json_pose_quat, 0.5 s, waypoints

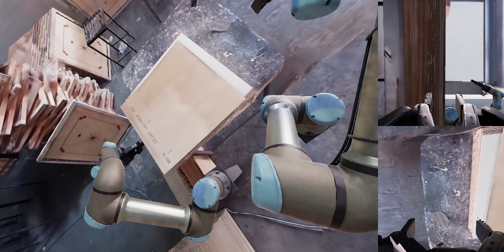R 370 -344 402, 46 1 -89, 1 100 2, 88. L 467 526 86, 8 -100 -1, 0 -1 100, 37. Camera 2 -2 909, 37 22 -90, -54 -74 -40
{"right": {"position": [0.370, -0.344, 0.402], "rotation": [0.235, 0.009, 0.972, 0.006], "gripper": 0.088}, "left": {"position": [0.467, 0.526, 0.086], "rotation": [0.704, 0.709, 0.029, 0.029], "gripper": 0.037}}

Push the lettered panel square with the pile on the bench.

{"left": {"position": [0.464, 0.531, 0.086], "gripper": 0.000}}
